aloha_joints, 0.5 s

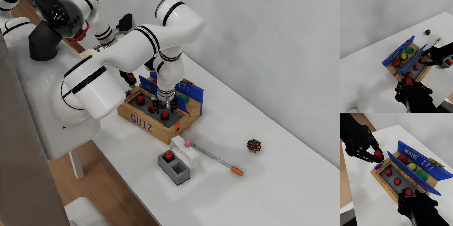R joints 100 90 -27 88 4 -6 -52, 361 -17 96, 25 34 -91, 82 -58 1, 43. L joints -63 -62 160 116 125 46 -237, 335 145 156, 30 -21 -93, -58 -81 -1, 32. Camera -260 -773 1032, 46 55 -70, 76 -65 0
[-1.100, -1.081, 2.793, 2.022, 2.174, 0.804, -4.136, 0.51, 1.749, 1.563, -0.464, 1.536, 0.071, -0.111, -0.902, 0.69]

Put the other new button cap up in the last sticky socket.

[-1.100, -1.081, 2.793, 2.022, 2.175, 0.805, -4.136, 0.00, 1.702, 1.603, -0.459, 1.489, 0.055, -0.119, -0.916, 0.71]
